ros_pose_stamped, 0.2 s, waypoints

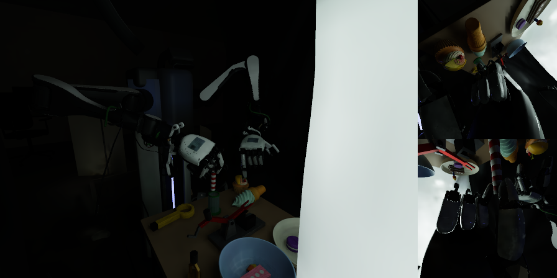R 339 -10 164, -14 94 -32, -99 -13 3, 14, tips 49 88 59, 51 48 64, 27 74 -2, 39 71 -18, 48 69 -36. L 297 175 89, -23 -47 -85, 72 -67 17, 78, tips 29 -132 64, 35 -24 75, 25 -74 9, 40 -72 -4, 57 -69 -15. Camera 821 -345 411, -81 53 -25, 55 84 0
right_pose: {position: {x: 0.3394, y: -0.0104, z: 0.1636}, orientation: {x: -0.606, y: 0.541, z: 0.446, w: 0.374}}
right_gripper: {position: 0.0141}
right_thumb: {thumb_x: 0.0486, thumb_y: 0.0877, thumb_z: 0.0587}
right_index: {index_x: 0.0510, index_y: 0.0484, index_z: 0.0644}
right_middle: {middle_x: 0.0273, middle_y: 0.0737, middle_z: -0.0024}
right_ring: {ring_x: 0.0392, ring_y: 0.0713, ring_z: -0.0179}
right_little: {little_x: 0.0479, little_y: 0.0687, little_z: -0.0361}
left_pose: {position: {x: 0.2969, y: 0.1747, z: 0.0890}, orientation: {x: 0.891, y: 0.364, z: -0.203, w: 0.179}}
left_gripper: {position: 0.0779}
left_thumb: {thumb_x: 0.0287, thumb_y: -0.1321, thumb_z: 0.0642}
left_index: {index_x: 0.0346, index_y: -0.0238, index_z: 0.0752}
left_middle: {middle_x: 0.0252, middle_y: -0.0740, middle_z: 0.0087}
left_ring: {ring_x: 0.0405, ring_y: -0.0724, ring_z: -0.0043}
left_little: {little_x: 0.0570, little_y: -0.0692, little_z: -0.0154}

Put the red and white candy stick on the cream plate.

right_pose: {position: {x: 0.3589, y: 0.0040, z: 0.1769}, orientation: {x: -0.642, y: 0.530, z: 0.419, w: 0.362}}
right_gripper: {position: 0.0000}
right_thumb: {thumb_x: 0.0486, thumb_y: 0.0878, thumb_z: 0.0587}
right_middle: {middle_x: 0.0272, middle_y: 0.0737, middle_z: -0.0024}
right_little: {little_x: 0.0478, little_y: 0.0687, little_z: -0.0362}
left_pose: {position: {x: 0.2955, y: 0.1724, z: 0.0884}, orientation: {x: 0.891, y: 0.361, z: -0.207, w: 0.180}}
left_gripper: {position: 0.0833}
left_thumb: {thumb_x: 0.0289, thumb_y: -0.1313, thumb_z: 0.0644}
left_index: {index_x: 0.0347, index_y: -0.0245, index_z: 0.0752}
